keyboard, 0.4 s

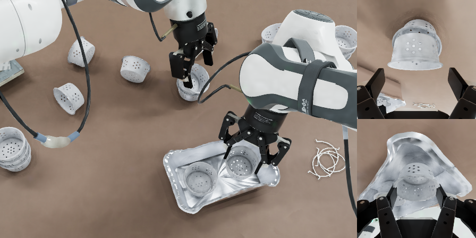R 190 811 342, -20 90 -39, 88 -1 -47, 68. L 102 795 550, 26 91 -32, 57 13 81, 88. Camera 867, 6 88 48, 100 -7 0

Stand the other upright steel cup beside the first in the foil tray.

R> f8 x40 L> f10 s2 x1
